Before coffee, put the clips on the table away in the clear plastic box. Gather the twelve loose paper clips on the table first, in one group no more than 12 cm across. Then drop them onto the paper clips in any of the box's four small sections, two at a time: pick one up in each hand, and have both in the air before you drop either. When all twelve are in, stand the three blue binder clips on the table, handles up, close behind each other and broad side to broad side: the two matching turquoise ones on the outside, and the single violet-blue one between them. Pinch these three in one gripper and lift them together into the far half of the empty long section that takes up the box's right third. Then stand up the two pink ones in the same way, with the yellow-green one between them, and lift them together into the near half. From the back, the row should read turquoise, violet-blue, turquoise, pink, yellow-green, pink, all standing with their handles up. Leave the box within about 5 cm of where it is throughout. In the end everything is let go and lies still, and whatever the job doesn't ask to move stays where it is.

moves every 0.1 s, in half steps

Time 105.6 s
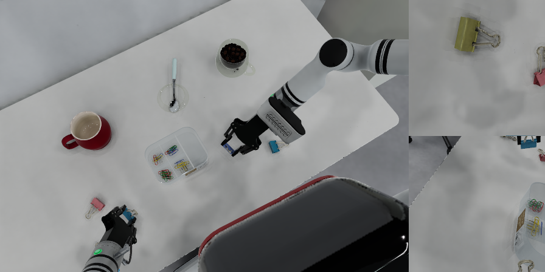C571 R511691304441574467430474567031e598598311 L451689263502584555443456569031e440607168

R481504444485512499490 L515500496492502494490
R475500429482512500490 L518498500492504494490
R482500455488508501490 L513498500494502495490e478492518
R482504455488508501490 L512498499495502493490e476490517
R478508445484510501490 L515498496493504492490
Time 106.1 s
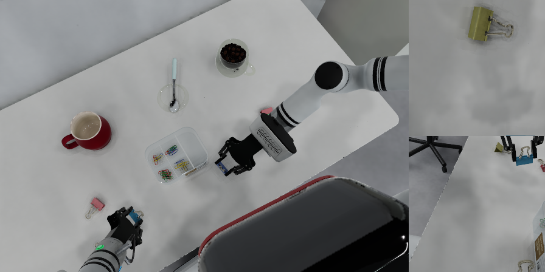C571 R507692291439570463436484575031e597601309 L455689263508587549442464573031e435605172

R475508425479510501490 L517498497491502491490
R481504453485508499490 L507500499496502496490
R478508455487508500490 L509500500496502494490
R472518448483510498490 L515500496494502490490
R470522436480510499490 L519498498492502489490
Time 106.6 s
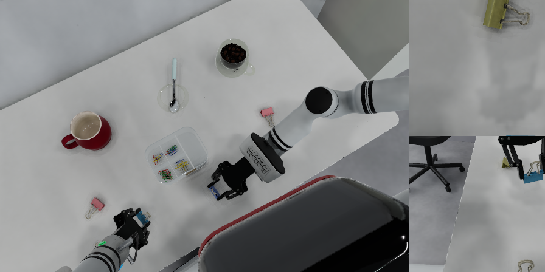C571 R503695278437566458441495581031e595606305 L459689262515588545441472576031e431604176

R470522454488508501490 L520498496493502487490
R472526466494504499490 L526498497493502483490
R480520481 L527498495494502481490
R487510491 L528498498496504480490
R494504499502500501514 L527498495498504481490
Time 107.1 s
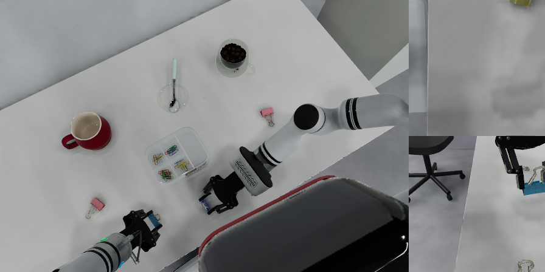C571 R497699270436563456444501583031e590612301 L467688260532587538441487579031e427600180

R498504504502500501511 L528498494498502481490
R504500506502500501510 L527500495499502479490e483480512
R503492504 L527500495499504479490e483482512
R509476509 L521498499503504481490
R515466514 L523498498503502481490
